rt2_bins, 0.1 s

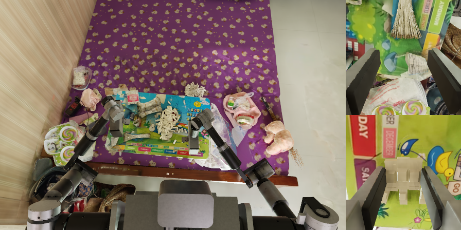R 412 -76 39, -1 -1 -100, 100 2 -1, 26. L 457 286 141, 0 -1 -100, -100 -9 0, 36. Camera 20 29 1293, 41 0 -91, 2 -100 1

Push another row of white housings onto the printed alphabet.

0 128 128 127 128 128 128 185 128 128 128 128 128 128 143
